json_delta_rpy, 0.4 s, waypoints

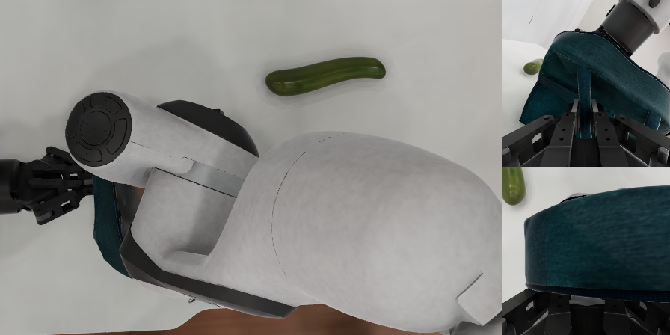R 356 52 103, 12 -17 -98, -99 1 -12, 29. L 339 176 109, 2 -100 -3, -84 -4 55, 12. Camera 142 -23 1010, 22 -1 -97, -5 -100 0

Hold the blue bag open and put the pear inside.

{"right": {"position": {"x": 3.4, "y": 8.8, "z": -12.1}, "rotation": {"roll": -0.1, "pitch": 0.1, "yaw": 0.0}, "grip": 0.50}, "left": {"grip": 0.00}}
